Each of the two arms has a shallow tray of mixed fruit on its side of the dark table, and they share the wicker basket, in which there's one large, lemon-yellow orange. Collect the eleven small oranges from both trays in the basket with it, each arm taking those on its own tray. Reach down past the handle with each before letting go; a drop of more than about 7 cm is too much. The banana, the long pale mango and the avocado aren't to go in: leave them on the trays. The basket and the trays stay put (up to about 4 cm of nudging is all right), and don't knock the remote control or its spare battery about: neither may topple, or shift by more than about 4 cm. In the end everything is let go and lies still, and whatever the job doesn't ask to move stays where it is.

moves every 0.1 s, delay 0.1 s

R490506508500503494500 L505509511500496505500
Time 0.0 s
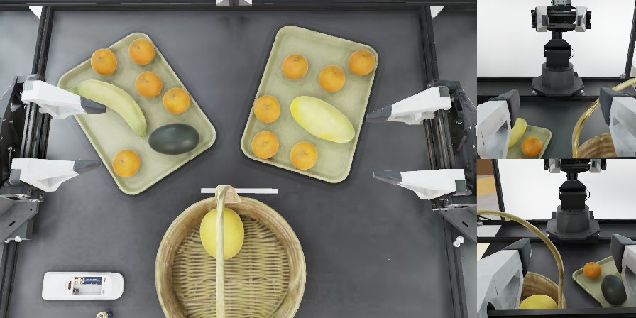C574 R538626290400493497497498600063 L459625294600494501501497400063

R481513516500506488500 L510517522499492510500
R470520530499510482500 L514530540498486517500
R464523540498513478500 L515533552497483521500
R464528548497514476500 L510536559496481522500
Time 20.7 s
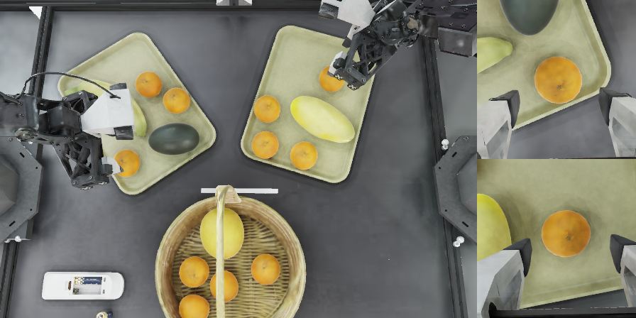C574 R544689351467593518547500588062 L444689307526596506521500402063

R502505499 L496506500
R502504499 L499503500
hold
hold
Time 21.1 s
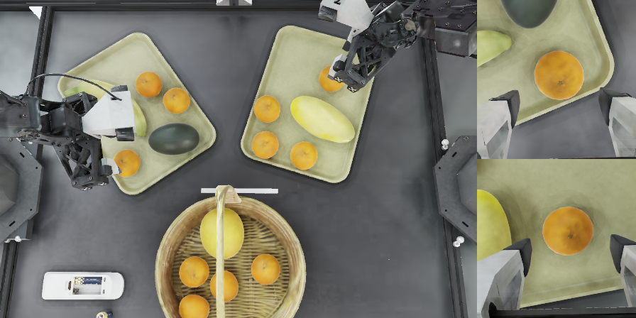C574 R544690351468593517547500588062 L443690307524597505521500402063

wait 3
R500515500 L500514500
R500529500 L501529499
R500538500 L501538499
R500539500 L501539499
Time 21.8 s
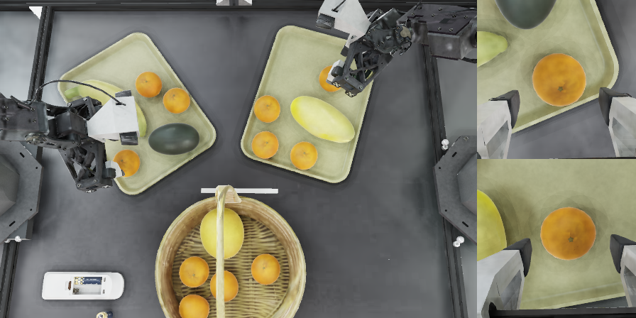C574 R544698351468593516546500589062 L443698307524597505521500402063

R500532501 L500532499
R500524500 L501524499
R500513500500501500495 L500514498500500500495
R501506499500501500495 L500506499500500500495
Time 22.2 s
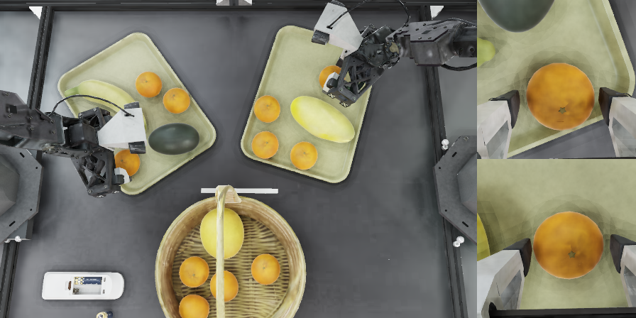C574 R544707351468593517547500588060 L444707308525597505521500402061

R500501500500501500490 L499501498500500500490
R500500499500500500490 L499500499500500500490
R500488498500500500490 L500493498500500500490
R499476497500500500490 L502487497500500500490
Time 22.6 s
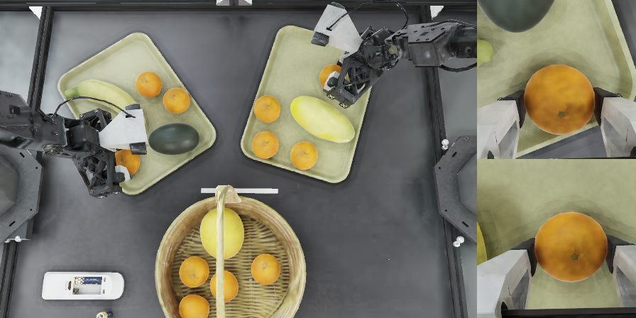C574 R545708351468593517547500588049 L443708307524597505522500402049

R494454488501498501490 L507477491500502499490
R487436479502496504490 L514469486501504497490
R478434460503491505495 L526463477501507495490
R472439447503489506495 L532462470501509494495
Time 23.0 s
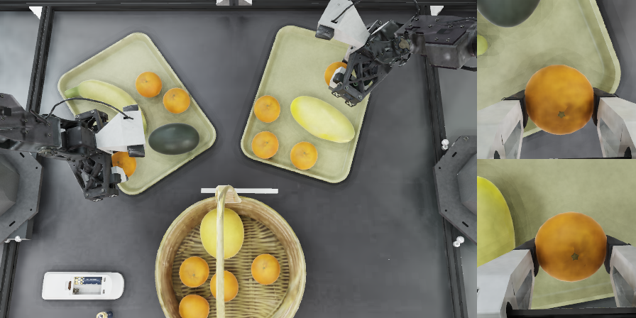C574 R543693344468593515546502589047 L445701303523597504519500402046

R468452435503487506495 L536463465501511493495
R466462430503486507505 L536464462500513493495
R464473428503485508500 L538464461500513492505
R464480425503485508500 L538464461500513492500
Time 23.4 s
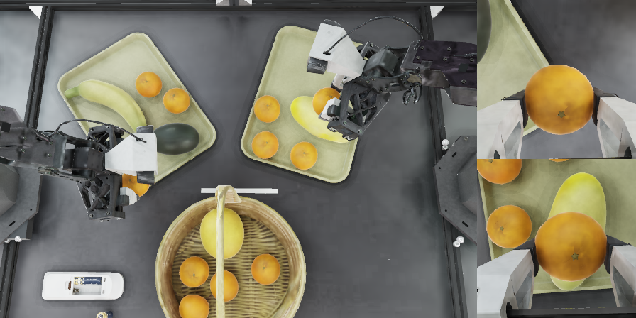C574 R533681320461591511532502595047 L455691291529596501505500400046

R464487424503485508500 L538466459500514492500
R462490423503484509500 L537469458500513493500
R462496424503484509500 L535473458500512493500
R463500424502485508500 L532478459500511494500
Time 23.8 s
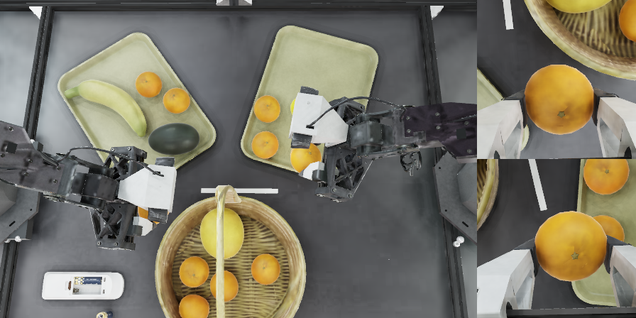C574 R522680294453588506516502599047 L466683278535594496490500401046

R464505422502486507500 L527489464500509494500
R465508422502487507500 L522499469499507495500
R465514424502488507500 L518510476499506495500
R466519426502489506500 L516518481499505495500
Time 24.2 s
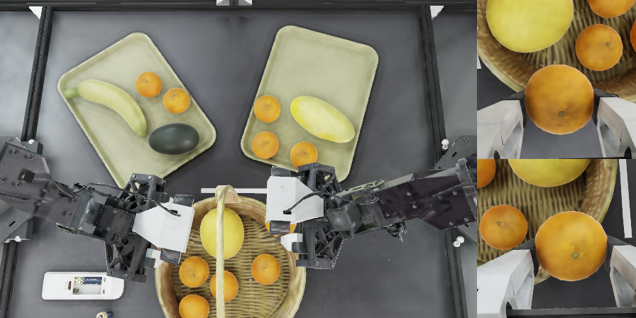C574 R511686269447585501503501600047 L472684268537593493481500402046

R469522440501493504500 L514519488499503496500
R473522451501495504500 L509518493500501497500
R479517467500498503500 L506515497
R483513476500498503500 L505512498
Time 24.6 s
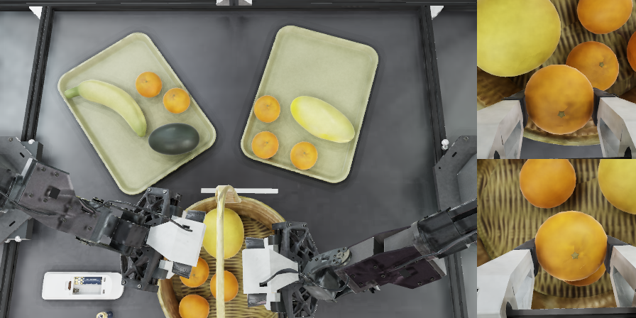C574 R503695252445584499498500600047 L476692265539592492479501402046

R489507486500498502516 L503506498500501499518
R494502493501499501516 L502501497499501499518
R497498496500499501510 L502498498499501499512
R496493496 L501497498
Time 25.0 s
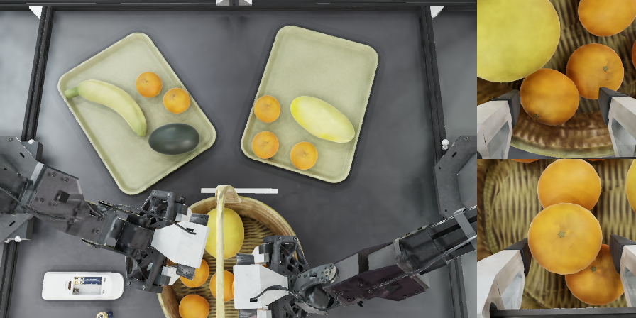C574 R502699249446584499497499600062 L476694265539591491478500402063

R496493496 L501496499
R496492496 L502496500
R496493497 L501496499
R497494497 L501496500
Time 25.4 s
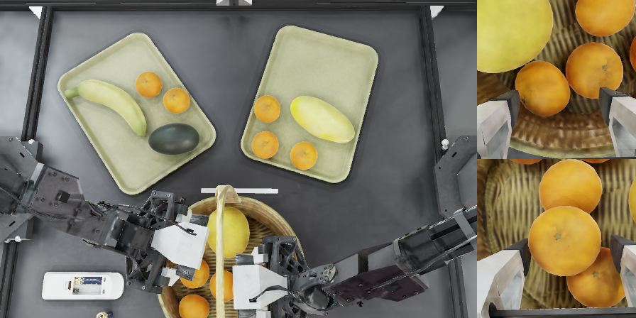C574 R501699249445584498496500600062 L476695265539592491478500403063

R498495498 L502496499
R499496498 L502497499
R500497499 L501497499
R500497499 L502497499
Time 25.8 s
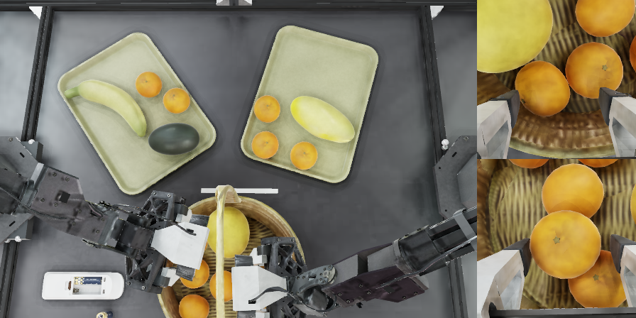C574 R501698249445583498496500600062 L476694265539591491478500403063

R500497499 L501497500
R500498500
R500498500
R500498500
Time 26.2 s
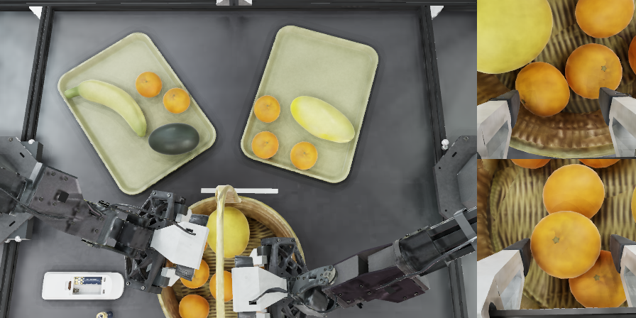C574 R501698248444583498496500600062 L476694265540591491478500403063

hold
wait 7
R505490507 L495486505
R510480515501499500500 L491471510500499500500
R520475532502493497500 L480464531500497500500
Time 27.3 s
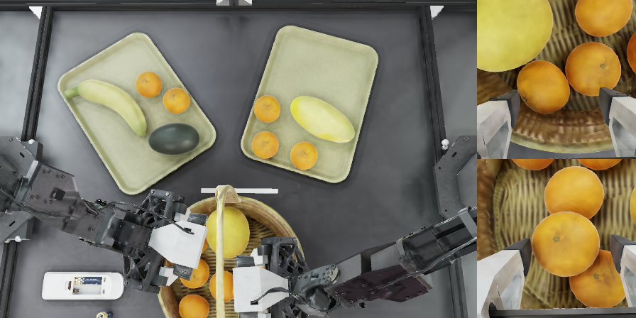C574 R502694249444582497494500600062 L475689266540591491477500403063

R527475547503489493500 L472465548500495501500
R529479561502486490500 L473479568500493503500
R530483565501483488500 L478493575500492504500
R529490565501481487500 L487505580500491505500
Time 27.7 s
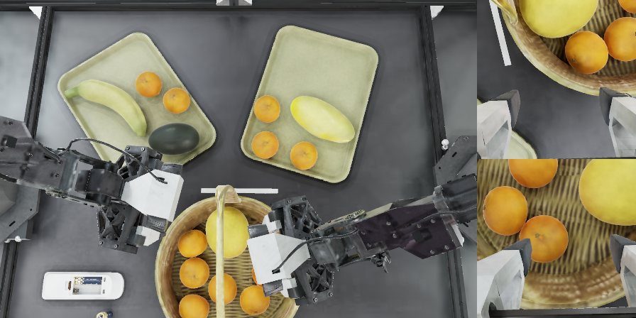C574 R511683266452587490469493595062 L469678286541591493481501402063

R527495565501480486500 L492511579499490504500
R525503565501480486500 L495515578499491505500
R523506565501480486500 L498516578498491504500
R522511563500484489500 L499518576498492503500
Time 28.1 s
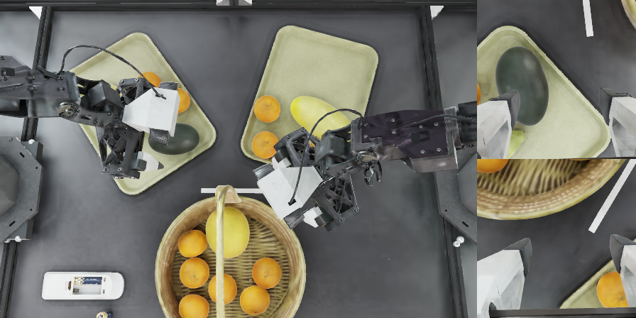C574 R520682290469594483442495581062 L467680314538592497490501400063

R523519560500487490500 L500520576498493503500
R520527546499493493500 L500525562498496502500
R517529533498498495500 L501529547498498501500
R511524516497501496500 L501522524
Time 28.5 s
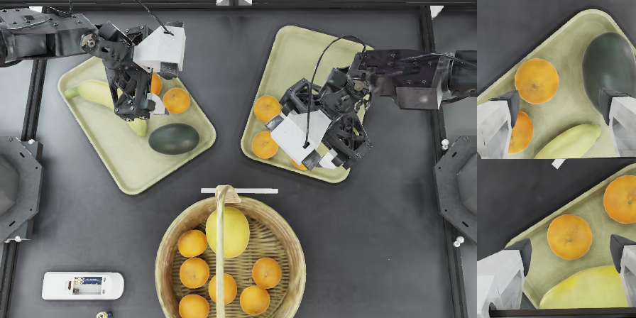C574 R527686308476596482432497573062 L466687337537593499495500400063

R508518505497501497500 L503513509
R505513499497501497500 L502506501
R504512498497502497500 L502505500
R504511498497502497500 L502504499
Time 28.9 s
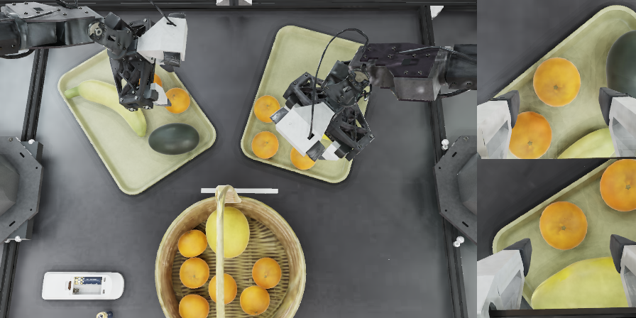C574 R528688310476596482432497573062 L466689339537593498496500400063

R504510499497502497500 L502504499
R503508499498501497500 L501504499
R502505499 L501502500
R501503499
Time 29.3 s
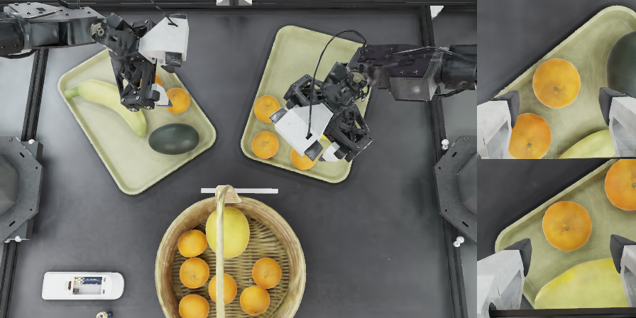C574 R528690310478596480433500574062 L467690339537593498496499400063

hold
hold
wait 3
R500514500 L500513501
R500529501 L501526502500499500500
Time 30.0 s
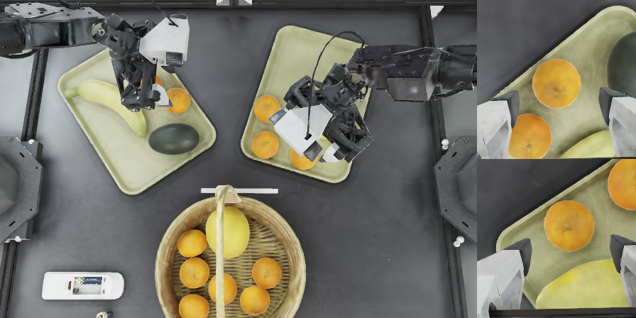C574 R529691309479596480433501574062 L467691339537593498496499400063

R499536501 L499536501
R500537502 L496540498
R501530501 L495533497
R501524501 L494527497
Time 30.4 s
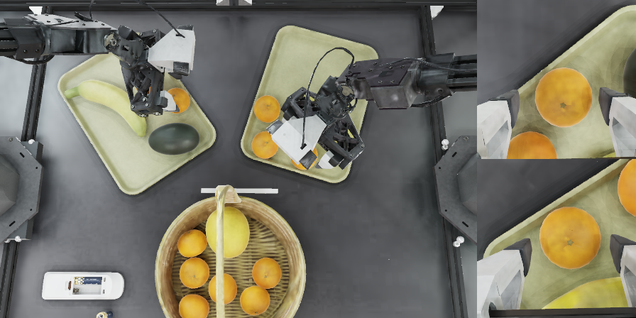C574 R529704309480596480433501574062 L468702341538592499496500400063

R500513502500501500495 L494517496499499502495
R500506501500501500495 L494510496499499502495
R500501501500500501490 L493506495499500502490
R500500501500500501490 L494504495499500502490
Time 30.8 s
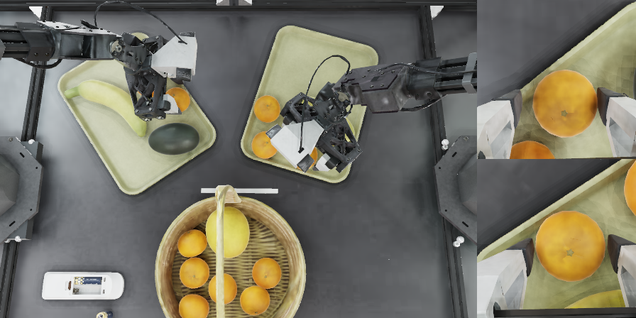C574 R528707309479596480433501574055 L468705341538593499497500400056

R501493499500500500490 L494493495499500501490
R500485499500500500490 L494482494499500502490
R496473490500502501490 L498461485500500500490
R489461482501503503490 L503444476501500498490
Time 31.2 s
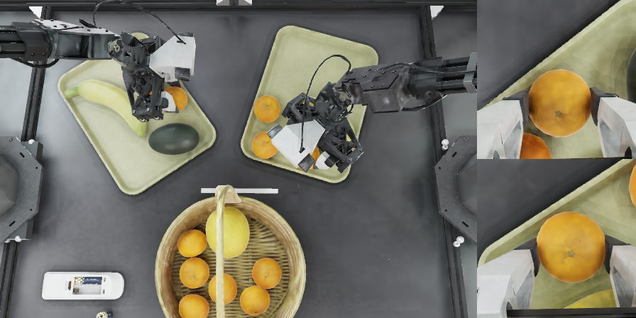C574 R530705309481596479435504576046 L467701339535594497498498400044

R482455468501506505490 L509442458501501497490
R479454458500507506495 L511447445502501496495
R478456451500509507495 L513459433502501495495
R478457449500510508495 L510472426502501496495
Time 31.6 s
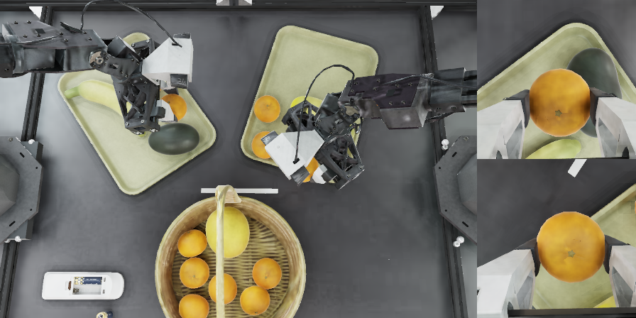C574 R525693296477595481444504583046 L471683322539592499500499400044

R478459447499511508505 L508484424501500496505
R479461446499511508500 L508490424502500495500
R479467445499510508500 L507497424502500495500
R479471446500510509500 L508501424502501495500
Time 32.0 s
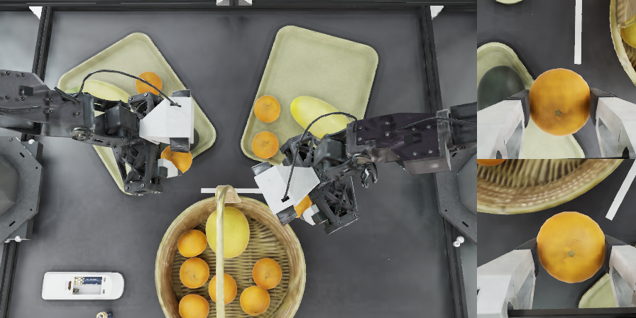C574 R520684279471594484459503591046 L474680295543590501504499400044

R480484453500507508500 L508506425502502496500
R481496460500505507500 L508511426502501496500
R481513473500505506500 L512515428503501496500
R481525483500504505500 L516516429502502495500
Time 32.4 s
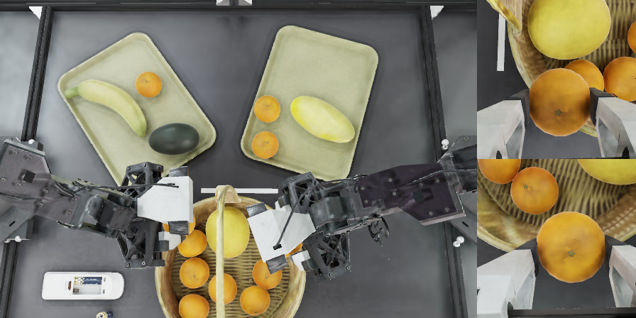C574 R515684265465593487469501595046 L476684269546589503507499400044

R482525492499502505500 L517519443502503496500
R485524498499500503500 L517520455502503497500
R489519502 L515518471502502498500
R490514505 L513515480
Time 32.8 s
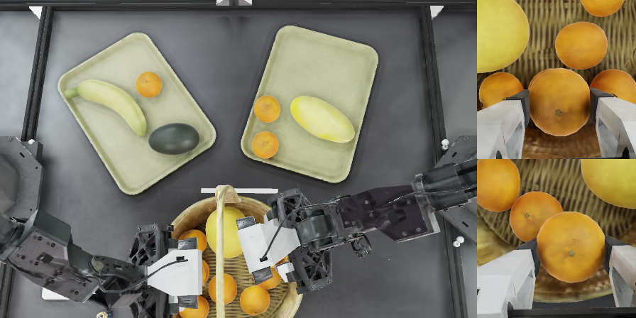C574 R511694263463592487470501595046 L480692252548588503505501400044

R493507504500501502517 L509507489500501498520
R496503503501500502517 L505504495500501499520
R497498501501500502511 L503501499501501500513
R497498500 L502498499
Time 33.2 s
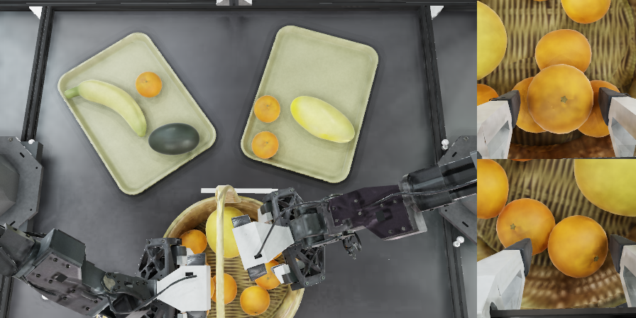C574 R510696265462592488470500595062 L482694250548587503505501400063

R498498500 L502497499
R498498499 L503496499
R498497499 L502497499
R499498499 L501498500
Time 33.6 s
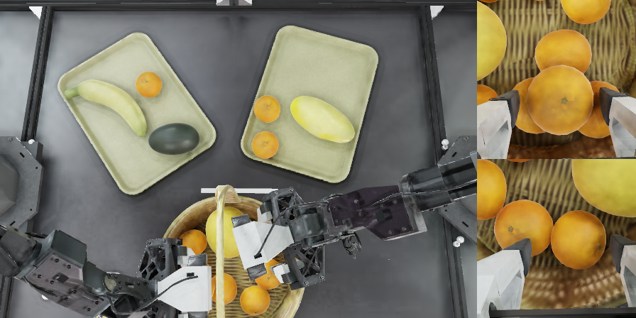C574 R509696265462592488470500596062 L482694250549587503505501400063

R499498499
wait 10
R501490501 L496486506
R503481502 L492472513
R510473510499506500500 L479466534498495500500
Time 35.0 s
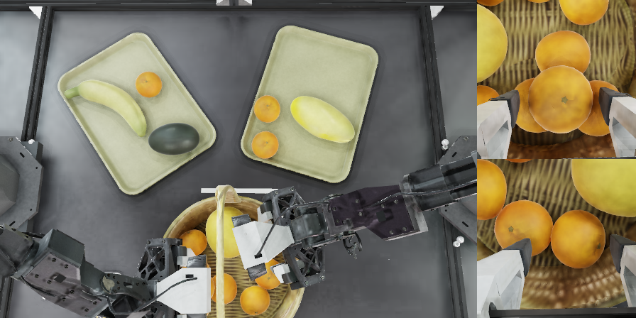C574 R510694265462592488470500596062 L482689250550587503502502400063

R516469517499512500500 L468470554498490502500
R519474527500517499500 L464480571499485504500
R520480535501519498500 L463488576499484504500
R512489542501522498500 L466499579499482506500
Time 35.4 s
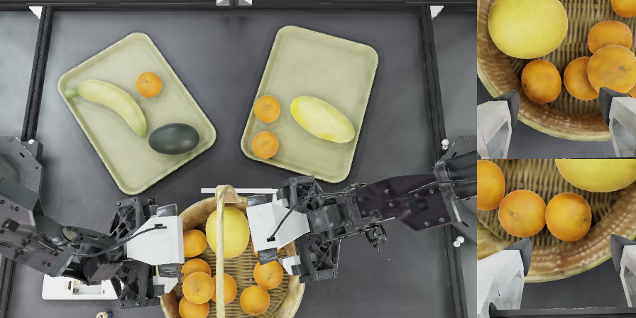C574 R515683270459591494488501599062 L472679270548587507515500401063

R506495547501525497500 L470504580498481506500
R500502548501526497500 L476508581498480506500
R495505547501526497500 L478511581498480506500
R491506547501526498500 L480513581498480506500
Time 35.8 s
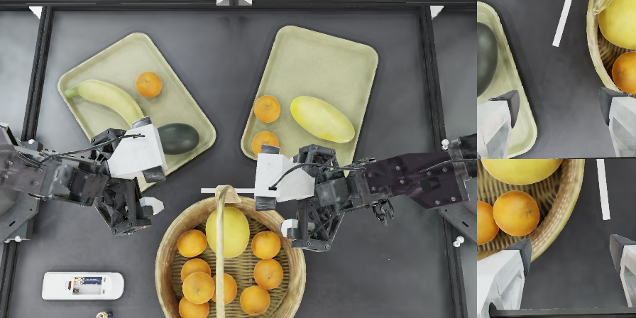C574 R516682285461592506519502598062 L465678297542589515535500406063

R489510547501526497500 L480514580497480506500
R489512551501526497500 L480514580497482506500
R489513553501525497500 L480516579497483506500
R491514552501520497500 L481518577497486504500
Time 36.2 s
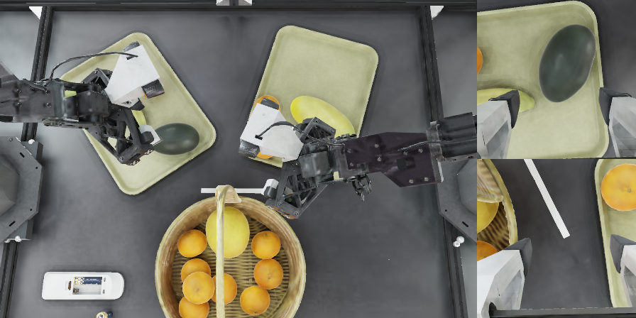C574 R512684301466592517549502587062 L459680325533592521553501415063

R492515549501515497500 L481521575497489503500
R494517539500508498500 L483526559498493502500
R496518530500504498500 L486529546498494500500
R497513518 L492522524498497500500
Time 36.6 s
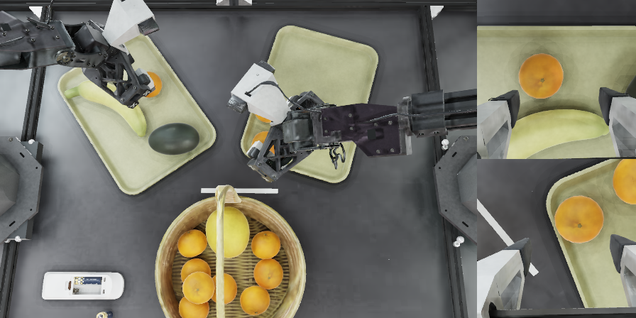C574 R510688313470593521560501580062 L453686345529593523559501420063

R499509510 L496514510498498500500
R499505504 L498508502
R499504504 L499507501
R499504504 L499507499
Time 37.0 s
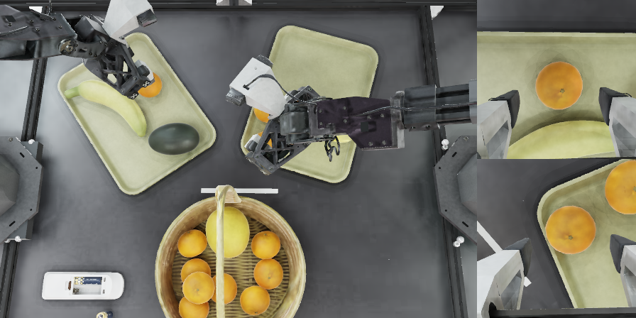C574 R509690315470593522560501580062 L452689349530593523560501420063

R501504504 L499507500
R501502503 L499505500
L499503500
hold
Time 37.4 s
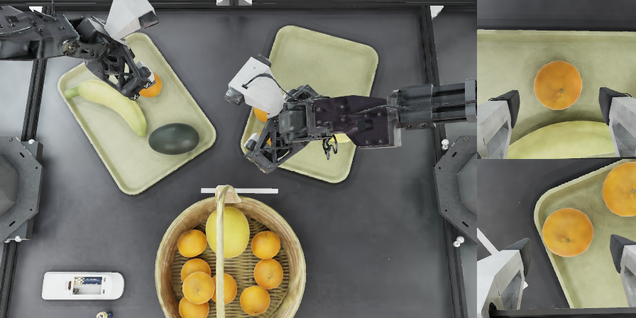C574 R510690316471593522560500580062 L452690349529593522560500420063

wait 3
R500513500 L499515499
R501526499 L499530499
R502536498 L498539498
R505540498 L497542496
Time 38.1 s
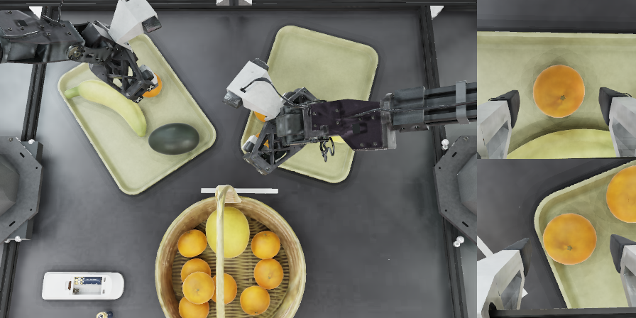C574 R508697316470593522560500580062 L453697350529593522561500420063

R505533498 L496535497
R505527498 L497527497
R505517498500500499495 L497516497499500501495
R506510498500500499495 L497509496500500501495
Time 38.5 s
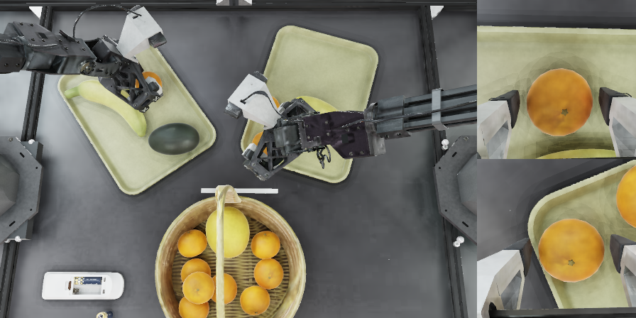C574 R508705316470593522560500580061 L453706350530593522561500421062

R506506497500500499490 L497504496500500501490
R506504497499500499490 L496503496499501501490
R506497496499500498490 L498492493499501501490
R506488495499500499490 L498482490499500501490
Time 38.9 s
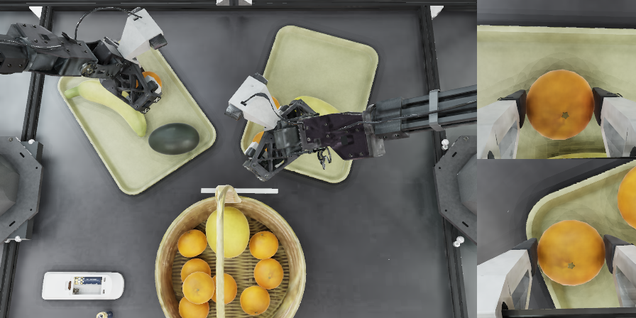C574 R508706316470593522559500580049 L453707350529593522561500421049

R507474487500498500490 L504467475500505500490
R506461481500495502490 L511456461501512499490
R505453466501490504490 L517456443501520498490
R506452456501486505495 L518460434501524498495
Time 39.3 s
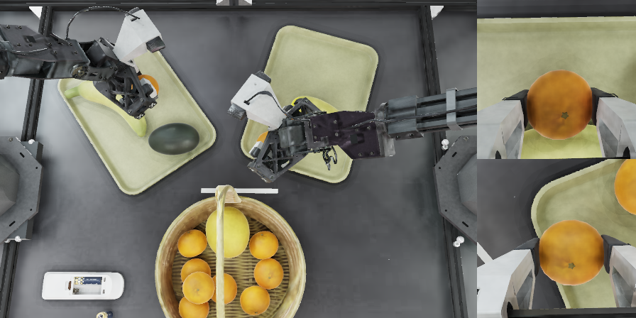C574 R510696312469593521556500583046 L455695339531593519553500415045

R507456448502482506495 L519466428500528498495
R507460444502480507495 L518469427500531499495
R506469441502479508505 L518472427500533499505
R505476438501478508500 L519472427500533498500
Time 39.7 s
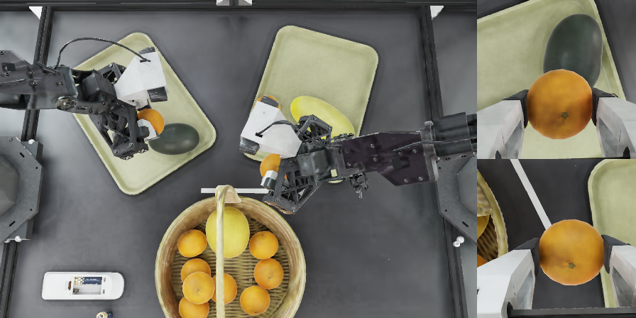C574 R512683294459590515537501593046 L460686314536593506519499402045

R499487437502478508500 L522472427500533496500
R495495436502478508500 L523473425500533496500
R488506439502480507500 L521481423500531496500
R482517442501482506500 L520488422499529497500
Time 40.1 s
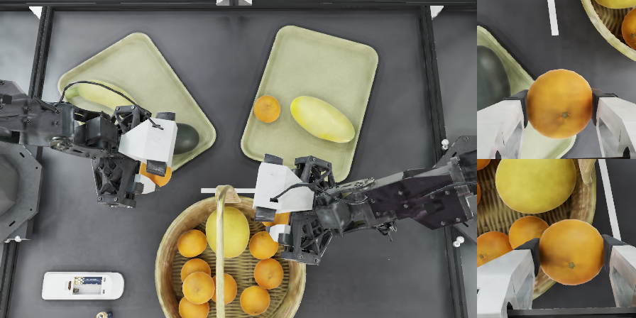C574 R510681273448585505511501599046 L467679289538592492480499402045

R479524450501485504500 L519505425499525498500
R477523457501488504500 L518516429500522498500
R480521466500493503500 L517525448500514498500
R483518473500497502500 L515528464500507498500
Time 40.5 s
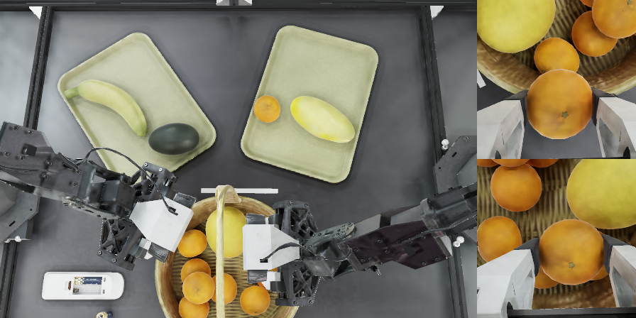C574 R503690259445583499497499600046 L472685266535592482455499411045

R487514481 L512526483
R489511484 L511520491
R494507489500499501517 L507511495499500498519
R498503491500498500517 L503504496499501499519
